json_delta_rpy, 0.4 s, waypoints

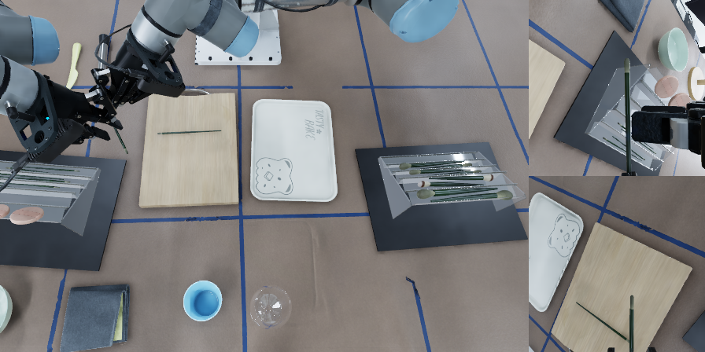R 484 -257 229, -20 39 -90, 42 -80 -43, 32. L 427 -269 218, 31 -62 -72, 33 -64 69, 3. Camera 847 -13 808, -40 8 -91, 6 100 6

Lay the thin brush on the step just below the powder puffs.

{"right": {"position": {"x": -0.1, "y": -0.1, "z": -0.1}}, "left": {"position": {"x": 2.7, "y": 1.2, "z": 1.9}, "rotation": {"roll": 0.1, "pitch": -0.5, "yaw": -0.3}, "grip": 0.00}}
